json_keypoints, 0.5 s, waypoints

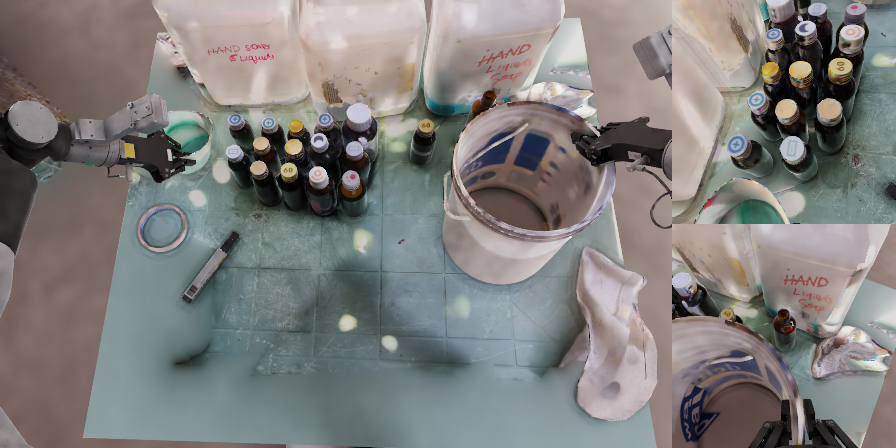R 503 -280 237, 58 37 -73, 49 -87 -6, 12. L 551 333 99, 27 -53 -80, -96 -20 -19, 5. Camera 149 7 853, 35 8 -94, 2 -100 -8
{"right": {"points": [433.8, -324.9, 323.6, 495.3, -266.3, 237.4, 511.0, -294.1, 235.6]}, "left": {"points": [518.5, 397.7, 194.7, 538.8, 331.0, 96.2, 563.2, 336.0, 101.1]}}

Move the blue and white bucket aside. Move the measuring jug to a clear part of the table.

{"right": {"points": [435.7, -324.6, 339.3, 502.5, -270.4, 255.0, 512.3, -287.8, 254.0]}, "left": {"points": [521.3, 398.1, 209.0, 546.2, 331.2, 112.0, 565.4, 335.2, 116.3]}}
